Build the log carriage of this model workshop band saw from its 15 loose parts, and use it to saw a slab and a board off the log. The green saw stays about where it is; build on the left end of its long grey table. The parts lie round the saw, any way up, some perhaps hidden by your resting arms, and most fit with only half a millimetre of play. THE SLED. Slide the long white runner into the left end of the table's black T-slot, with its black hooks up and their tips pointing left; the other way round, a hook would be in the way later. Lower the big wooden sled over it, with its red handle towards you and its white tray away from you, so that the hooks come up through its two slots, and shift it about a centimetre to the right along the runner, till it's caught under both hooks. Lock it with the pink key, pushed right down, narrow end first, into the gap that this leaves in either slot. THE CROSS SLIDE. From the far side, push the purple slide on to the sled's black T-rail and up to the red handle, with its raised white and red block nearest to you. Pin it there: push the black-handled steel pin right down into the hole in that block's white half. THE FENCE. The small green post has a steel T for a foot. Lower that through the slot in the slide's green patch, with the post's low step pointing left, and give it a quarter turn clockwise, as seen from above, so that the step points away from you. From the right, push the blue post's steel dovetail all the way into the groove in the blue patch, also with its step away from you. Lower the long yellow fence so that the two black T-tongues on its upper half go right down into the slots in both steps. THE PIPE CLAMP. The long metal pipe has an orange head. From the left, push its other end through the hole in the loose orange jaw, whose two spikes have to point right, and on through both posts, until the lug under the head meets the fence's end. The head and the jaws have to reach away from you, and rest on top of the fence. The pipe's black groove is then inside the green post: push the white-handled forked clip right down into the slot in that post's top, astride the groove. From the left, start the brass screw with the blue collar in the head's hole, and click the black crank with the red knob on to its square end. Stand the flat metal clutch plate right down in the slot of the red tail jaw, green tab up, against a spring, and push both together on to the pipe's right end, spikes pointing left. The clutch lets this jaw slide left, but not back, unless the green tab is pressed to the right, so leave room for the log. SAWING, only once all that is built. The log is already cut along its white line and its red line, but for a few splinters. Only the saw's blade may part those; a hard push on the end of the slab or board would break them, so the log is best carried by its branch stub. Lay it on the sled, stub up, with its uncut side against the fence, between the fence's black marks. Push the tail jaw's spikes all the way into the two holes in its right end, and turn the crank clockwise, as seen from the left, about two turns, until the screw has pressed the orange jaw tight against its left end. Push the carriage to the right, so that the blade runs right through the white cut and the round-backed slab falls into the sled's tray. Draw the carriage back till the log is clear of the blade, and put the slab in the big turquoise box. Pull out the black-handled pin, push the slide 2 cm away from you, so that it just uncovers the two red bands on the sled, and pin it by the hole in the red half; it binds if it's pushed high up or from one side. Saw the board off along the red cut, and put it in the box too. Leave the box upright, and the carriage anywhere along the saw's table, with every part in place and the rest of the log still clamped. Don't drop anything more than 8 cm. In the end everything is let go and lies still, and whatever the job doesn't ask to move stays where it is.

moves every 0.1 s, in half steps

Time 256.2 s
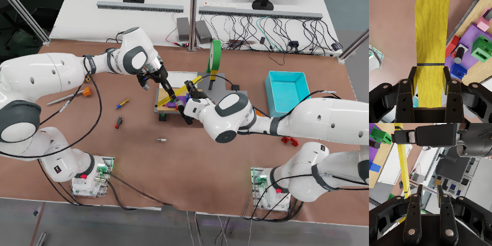C567 R507679375466537586461411523026e631612280 L490704375540589477462539584037e382612308

R493518470494490500500
R495518470494490500500
R493518470494490500500
R492518468494490500500
